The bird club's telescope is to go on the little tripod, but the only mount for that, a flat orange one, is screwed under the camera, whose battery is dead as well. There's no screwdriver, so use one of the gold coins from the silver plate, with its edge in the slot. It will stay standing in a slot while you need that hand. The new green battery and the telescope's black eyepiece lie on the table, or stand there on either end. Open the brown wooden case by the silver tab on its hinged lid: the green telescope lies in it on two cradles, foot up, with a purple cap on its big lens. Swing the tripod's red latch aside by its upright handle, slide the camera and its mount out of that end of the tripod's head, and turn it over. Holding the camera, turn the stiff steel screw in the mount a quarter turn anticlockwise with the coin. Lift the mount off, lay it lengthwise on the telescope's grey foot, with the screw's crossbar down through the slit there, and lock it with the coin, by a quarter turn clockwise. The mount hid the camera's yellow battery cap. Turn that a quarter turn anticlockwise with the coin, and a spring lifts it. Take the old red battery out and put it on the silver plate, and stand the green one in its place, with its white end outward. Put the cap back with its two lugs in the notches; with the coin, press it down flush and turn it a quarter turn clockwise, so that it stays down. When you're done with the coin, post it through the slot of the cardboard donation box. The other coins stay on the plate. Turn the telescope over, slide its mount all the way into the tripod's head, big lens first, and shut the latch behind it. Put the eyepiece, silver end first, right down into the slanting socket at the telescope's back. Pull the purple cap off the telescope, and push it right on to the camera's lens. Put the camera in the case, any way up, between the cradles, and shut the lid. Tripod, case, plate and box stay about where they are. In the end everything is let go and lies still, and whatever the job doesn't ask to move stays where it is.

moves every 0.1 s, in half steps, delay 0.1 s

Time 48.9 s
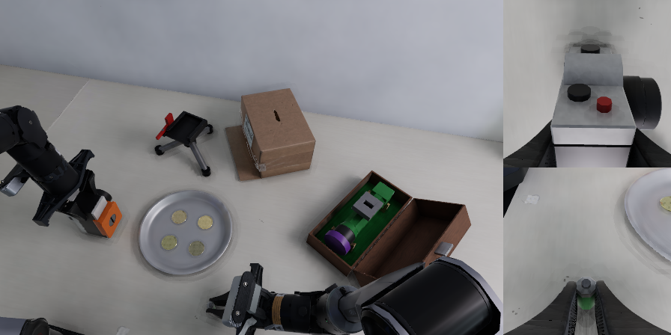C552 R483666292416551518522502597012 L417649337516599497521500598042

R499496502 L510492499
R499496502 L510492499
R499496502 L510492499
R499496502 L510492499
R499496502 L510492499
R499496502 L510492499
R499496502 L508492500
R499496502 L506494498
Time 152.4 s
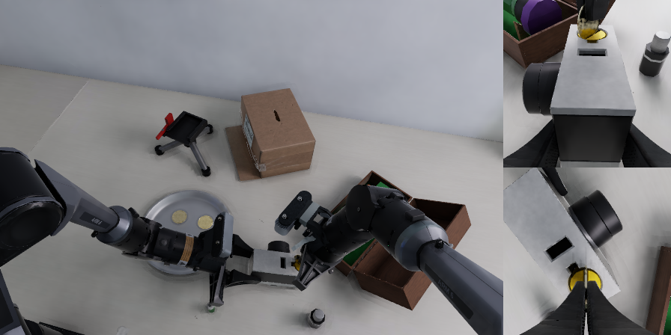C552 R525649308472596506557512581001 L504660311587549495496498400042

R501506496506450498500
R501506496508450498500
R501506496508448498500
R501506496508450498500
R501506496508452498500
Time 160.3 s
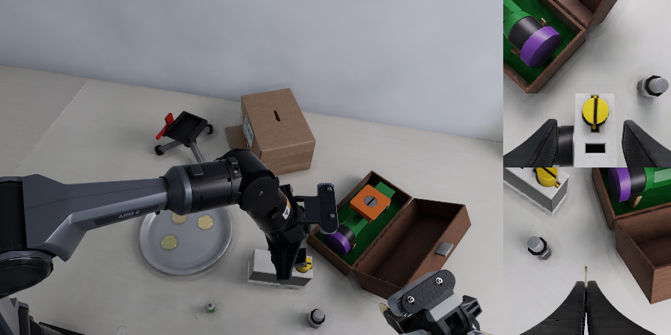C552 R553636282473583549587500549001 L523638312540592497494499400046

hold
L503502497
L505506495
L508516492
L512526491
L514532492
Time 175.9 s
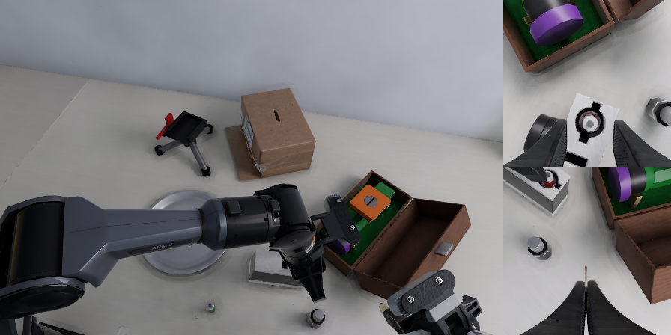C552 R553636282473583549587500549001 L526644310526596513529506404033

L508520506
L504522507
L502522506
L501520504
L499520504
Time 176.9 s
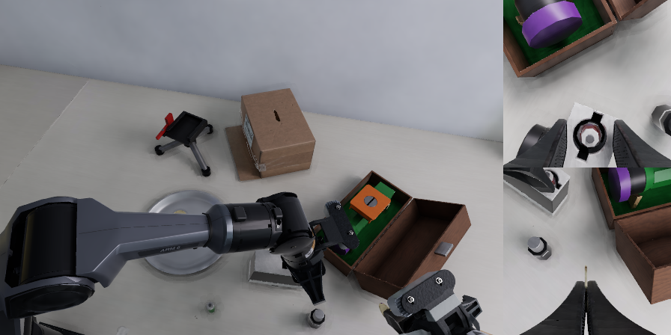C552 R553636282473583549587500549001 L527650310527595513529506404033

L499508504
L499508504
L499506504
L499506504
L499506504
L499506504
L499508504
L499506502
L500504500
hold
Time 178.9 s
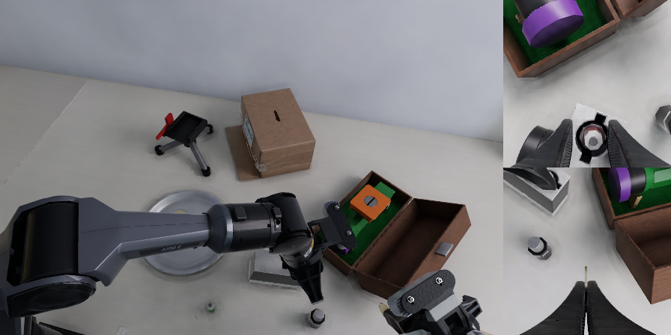C552 R553636282473583549587500549001 L527651311527595513528506404022

L503502495499502498490
L503502495499502498492
L501502496500502500494
L500500494498500501494
L500500494498500501495
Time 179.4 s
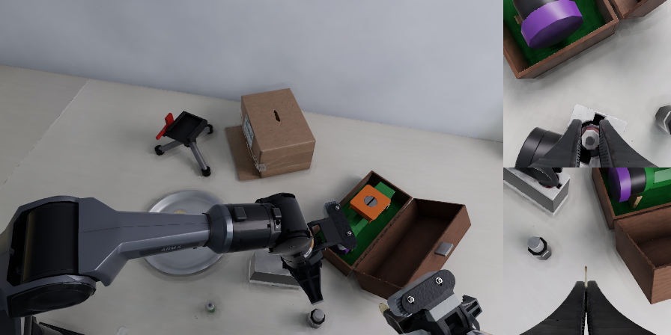C552 R553636282473583549587500549001 L527651311527595513527506404012

L500500494498500501495
L500500494498500501505
L500500494
L501500496
hold
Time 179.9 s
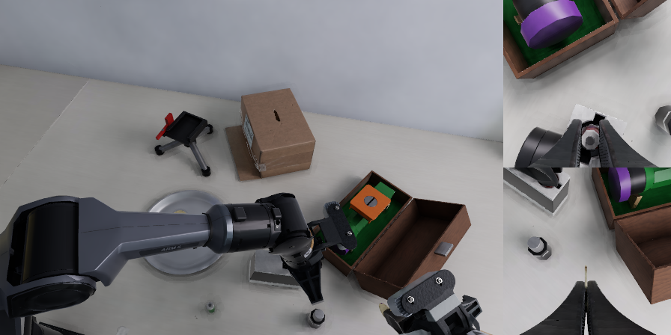C552 R553636282473583549587500549001 L527651310527595513527505404012

hold
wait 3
L501496498
L503490497
L505482497
L507472496
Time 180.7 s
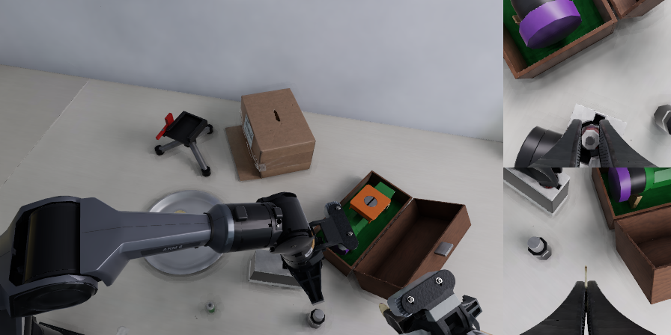C552 R553636282473583549587500549001 L527651310526596513527505404012

L511460495
L515448496
L516456498502500493500
L509468504505500495500
L501482504
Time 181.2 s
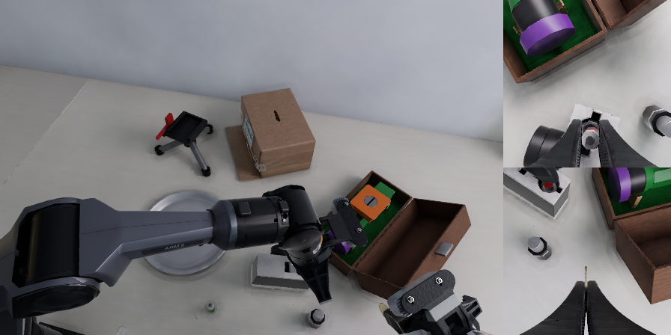C552 R553636282473583549587500549001 L529646309526596511527504404012

L499484504
L501484504
L500484506
L502484506
L500484506
L500484506
L500484506
L500484506
L502484506
L500484506
L500484506
L500484506
L500484506
L500484506
L502486506
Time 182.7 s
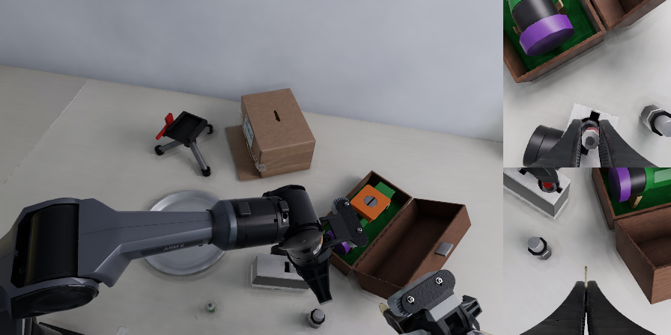C552 R553636282473583549587500549001 L529645309526596511527504404012

L501492504
L501496504
L501498502
hold
L501496502
L501498502
hold
L498492507502498499500
L495484514
L480466526504488499500
L468452535504478499500
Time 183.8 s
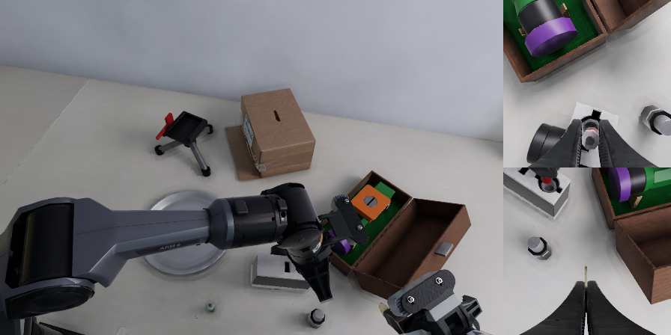C552 R553636282473583549587500549001 L528643309527596513528505404012

L451446550506468498500
L439450558508464498500
L444464552508468498500
L435484551506466498500
L429498550506462498500
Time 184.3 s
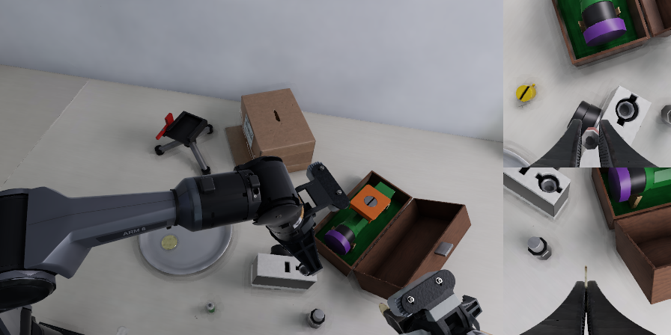C552 R553636282473583549587500549001 L520633317526594522547508412012

L439504541506468498500
L439508541507468494500
L434512540508468492500
L438512539506470492500
L433514537506470490500
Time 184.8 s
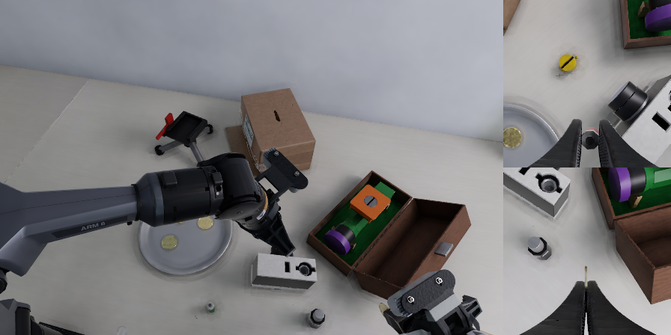C552 R553636282473583549587500549001 L505634324521593530566509425012

L430516533508468490500
L431518529508470490500
L428524525506470490500
L428530524505472488500
L431534521505472488500
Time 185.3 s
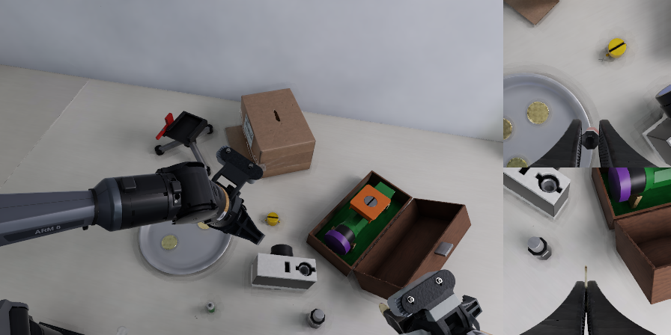C552 R553636282473583549587500549001 L490637328519591537581508442012

L436546515505476488500
L441554512503478489500
L446558508504480491500
L455560502502484491500
L464556497500488492500
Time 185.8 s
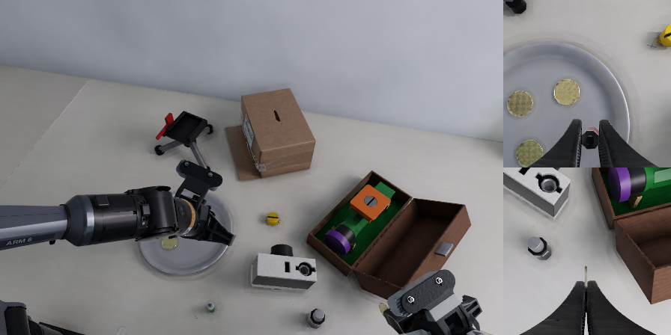C552 R553636282473583549587500549001 L477647329517589542590504457012

L472548497500492492500
L481534499500494494500
L487532499
L492532500
L492534500498500499500
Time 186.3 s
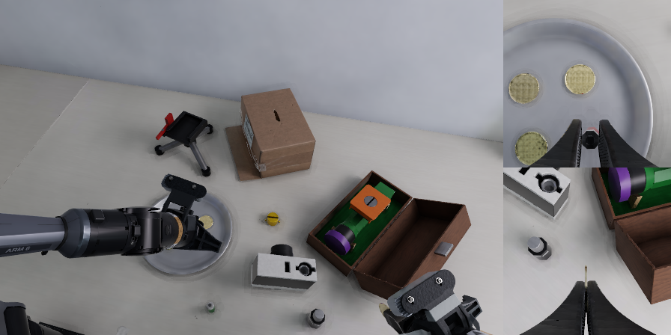C552 R553636282473583549587500549001 L472655329518588544593500462012

L491530498
L494528500
L496528499
L494530500
L494528500
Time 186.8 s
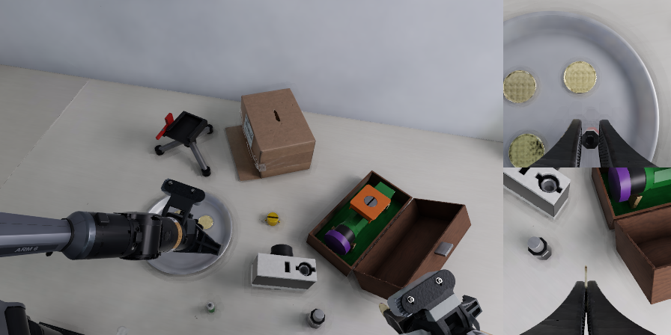C552 R553636282473583549587500549001 L472658329520588544593498462012

L493526498
L494524500
L493522498
L493518498
L493516498
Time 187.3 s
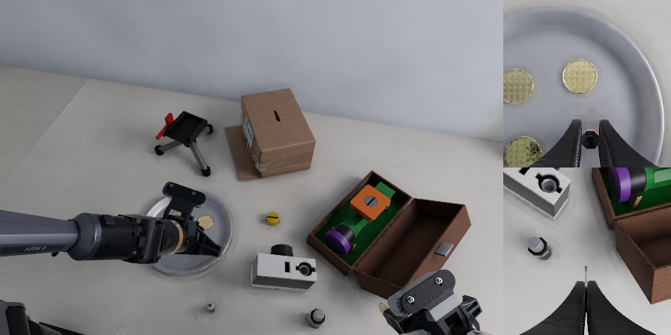C552 R553636282473583549587500549001 L472660329520587544593498462012

L493514498
L493514498
L493514498
L493514498
L493514498
L493512498
L496508499
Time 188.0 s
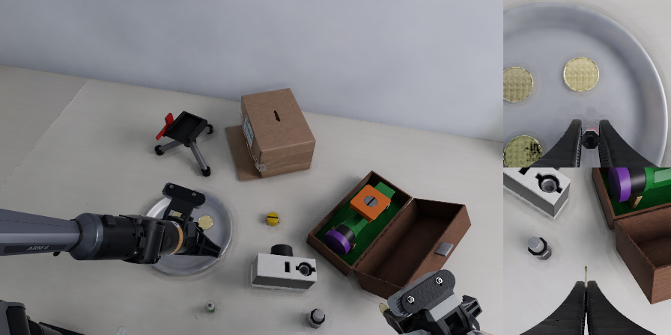C552 R553636282473583549587500549001 L471661329519588544593498463012

hold
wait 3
L499502498
L500504500
L500504500
hold
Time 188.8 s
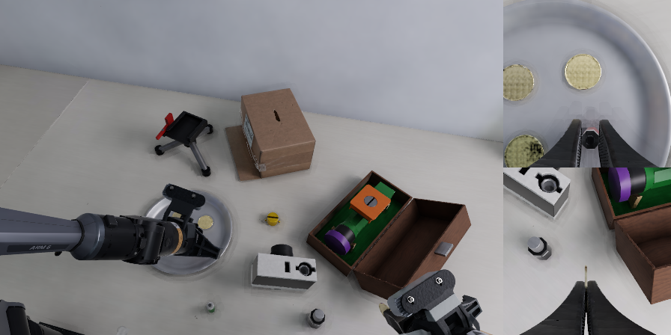C552 R553636282473583549587500549001 L471662329519588543592499462012

L500502500
L500502500500498500521
L499502498500498500521
L499502498500498500513
hold
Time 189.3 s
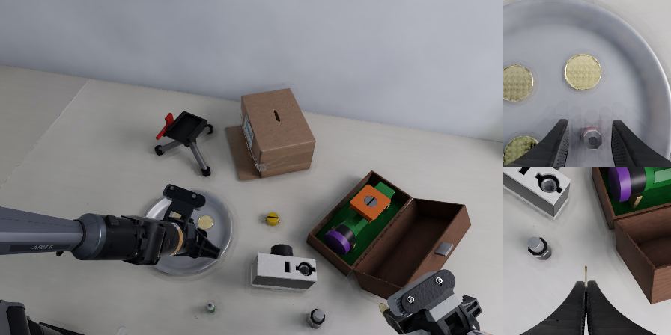C552 R553636282473583549587500549001 L471663329519588543592499462031

hold
hold
hold
L500492500
L500484500
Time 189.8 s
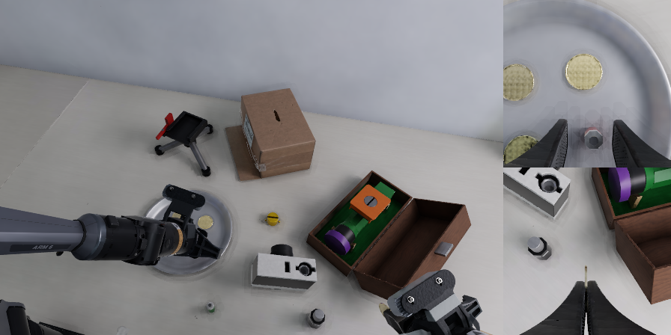C552 R553636282473583549587500549001 L471663329519588543593499462032

L505466488500504500500
L511448478501506498500
L515444455503512497500
L518450435503516497500
L514462436501516498500
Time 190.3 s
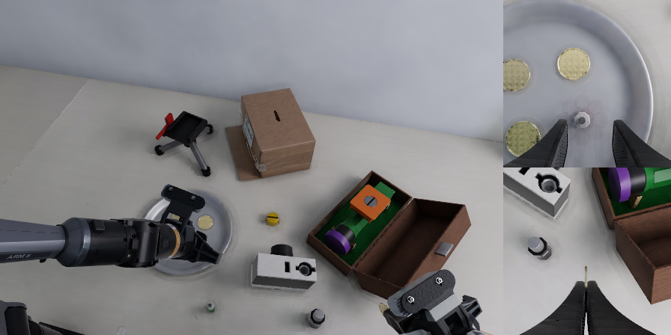C552 R553636282473583549587500549001 L472657324521588542591499458032

L508476430500516500500
L508484421500518500500
L511488416502520499500
L513494424501518498500
L515498438501516498500
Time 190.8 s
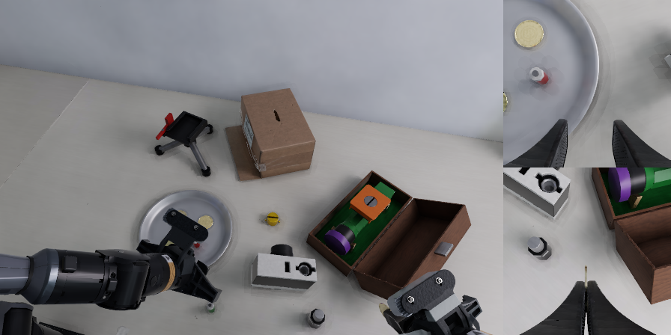C552 R553636282473583549587500549001 L475654308527588539584499445032

L514500451503514497500
L510500460503512497500
L508500469503510497500
L506498478502508499500
L506498482501506498500
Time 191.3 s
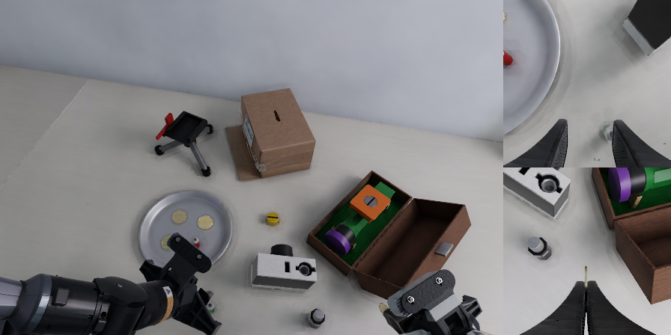C552 R553636282473583549587500549001 L478655299532587537578498437032

L506498484
L506500484501504498500
L506500484502506499500
L506502484500506500500
L503502487
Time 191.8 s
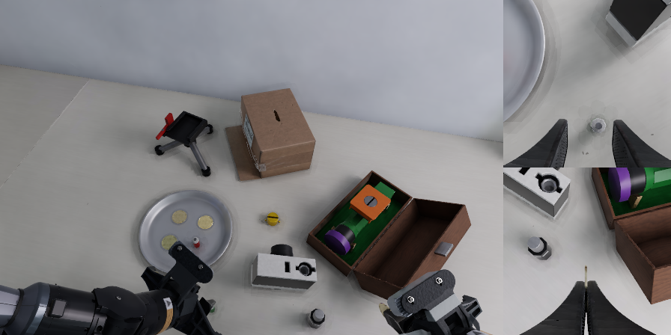C552 R553636282473583549587500549001 L479655295535586537575498434032

L502502493
L501502496
hold
hold
hold
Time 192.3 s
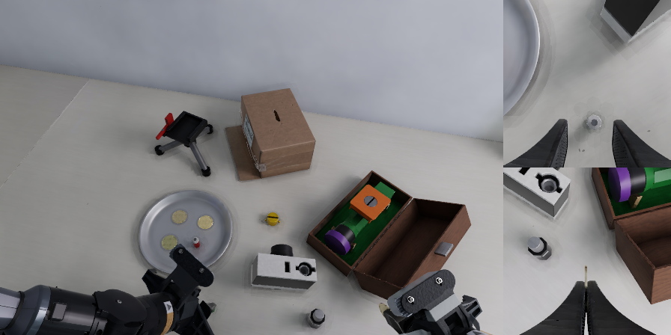C552 R553636282473583549587500549001 L479655294535587536575498434032

L501504502
L501508504
L505520505
L510526506
L509522504
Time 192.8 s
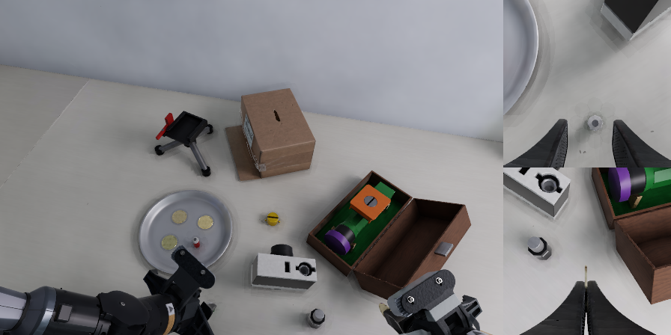C552 R553636282473583549587500549001 L480657295534587536574499433032

L507518504
L505516505
L506518507
L506518507
L505512505
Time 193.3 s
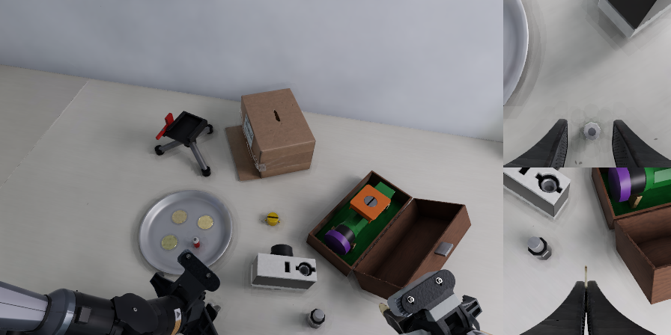C552 R553636282473583549587500549001 L481661295535587536574498433032

L503510503
L503512505
L502508506
L501504504
hold
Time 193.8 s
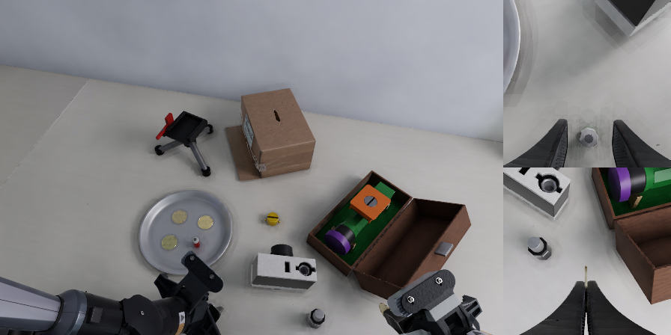C552 R553636282473583549587500549001 L482664295535587536574498433032

hold
L499500502500498500494
L499500502500498500494
L499500502500498500488
L499500502500498500488
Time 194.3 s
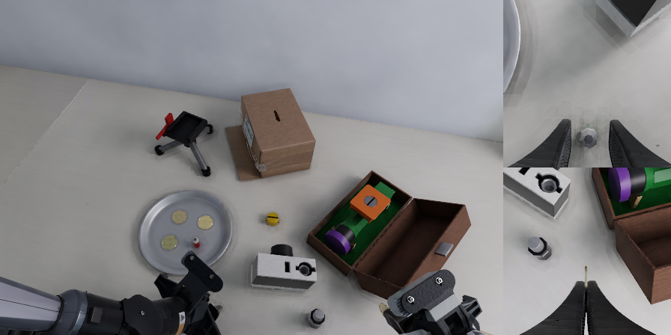C552 R553636282473583549587500549001 L482664295535587536574498433025

L499500502500498500488
L499500502500500500490
L499500502502500499492
L501500502502500499493
L500500500500500500495
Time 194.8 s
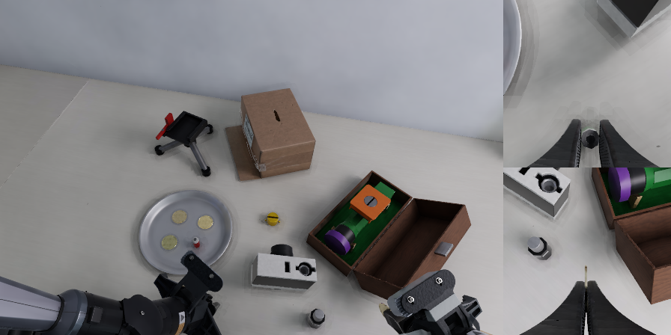C552 R553636282473583549587500549001 L482664296535586536574498433012

L500500500501500502495
L500500500501500502504
hold
hold
hold
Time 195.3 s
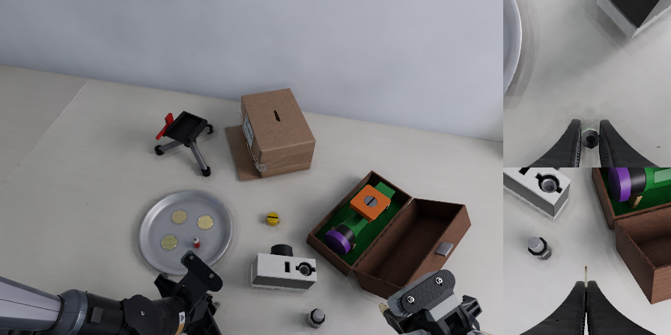C552 R553636282473583549587500549001 L482664296535586536574498433012

L500490500
L499480502
L505454503501502502500
L513430503502504499500
L538408504501512502500
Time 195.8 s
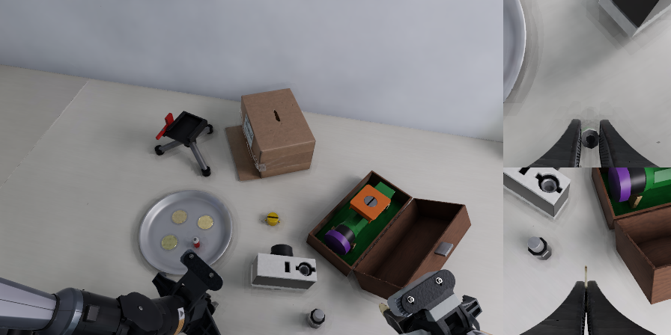C552 R553636282473583549587500549001 L482659295533587536574499433012

L554402508500518506500
L575404511499524511500
L589408514499528513500
L589434516500528515500
L585458517500526515500
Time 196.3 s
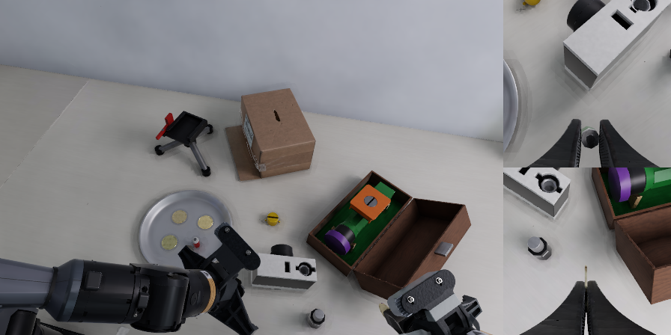C552 R553636282473583549587500549001 L496643298532589531565503424012

L574474515499522513500
L564486516498518509500
L554492515500514506500
L545496513499512504500
L538496511501510504500
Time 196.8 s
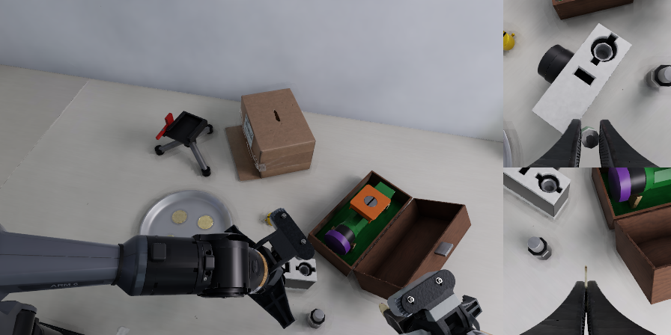C552 R553636282473583549587500549001 L510640301528592526554508416012

L532494510501508502500
L525494508
L521494509500504500500
L520494507
L521494509500504500500
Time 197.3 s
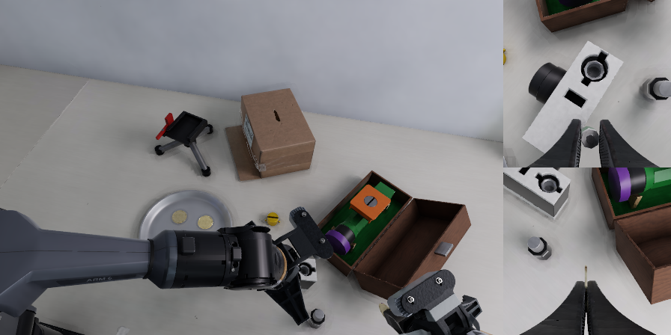C552 R553636282473583549587500549001 L515641302526593525549509414012

L520494507
L519492507500504500500
L514492505
L509490504
L507490504
